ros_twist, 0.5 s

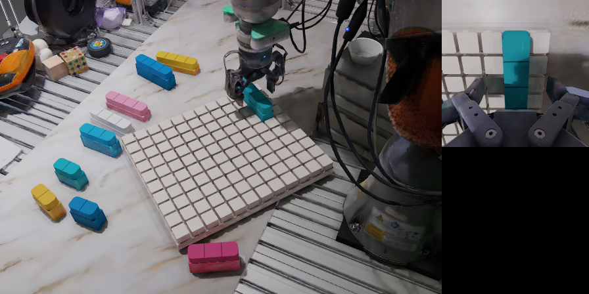R 382 -165 63, -1 0 -100, -56 -83 1, 84. Camera 75 552 758, 33 -58 -75, -89 -45 -5

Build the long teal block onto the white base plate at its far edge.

twist: {linear: {x: 0.001, y: 0.000, z: 0.061}, angular: {x: 0.00, y: 0.00, z: 0.00}}
gripper: {position: 0.084}
